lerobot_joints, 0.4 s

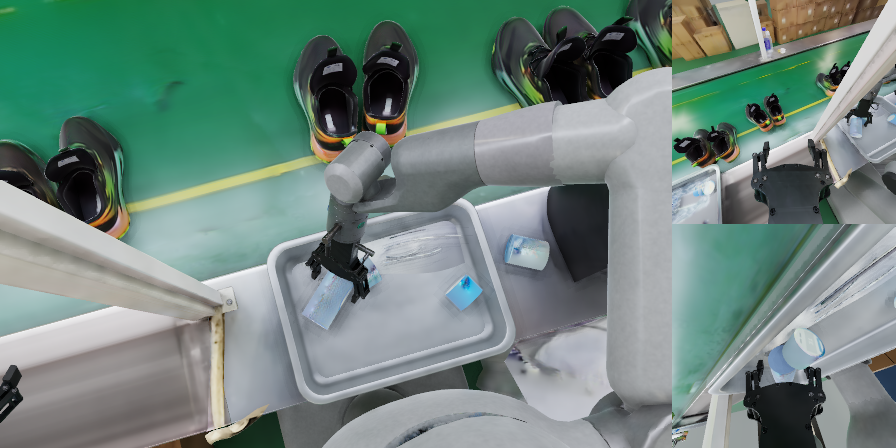R joints 102 15 -127 -91 -127 -9 -57, 281 19 38, -42 23 -88, -74 -65 18, 70. L joints 69 47 -106 -123 -55 58 -63, 262 422 340, 76 -30 -58, -38 -92 -3, 70. Camera 180 50 942, 21 -6 -98, -29 -96 0
{"right_j1.pos": 101.8, "right_j2.pos": 14.5, "right_j3.pos": -126.6, "right_j4.pos": -90.9, "right_j5.pos": -126.7, "right_j6.pos": -8.7, "right_j7.pos": -57.0, "right_grip.pos": 100, "left_j1.pos": 68.8, "left_j2.pos": 47.0, "left_j3.pos": -106.1, "left_j4.pos": -122.7, "left_j5.pos": -55.1, "left_j6.pos": 58.2, "left_j7.pos": -63.4, "left_grip.pos": 100}

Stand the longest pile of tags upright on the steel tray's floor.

{"right_j1.pos": 101.2, "right_j2.pos": 14.7, "right_j3.pos": -126.8, "right_j4.pos": -90.9, "right_j5.pos": -127.1, "right_j6.pos": -8.6, "right_j7.pos": -56.6, "right_grip.pos": 100, "left_j1.pos": 68.8, "left_j2.pos": 47.0, "left_j3.pos": -106.1, "left_j4.pos": -122.7, "left_j5.pos": -55.1, "left_j6.pos": 58.2, "left_j7.pos": -63.4, "left_grip.pos": 100}
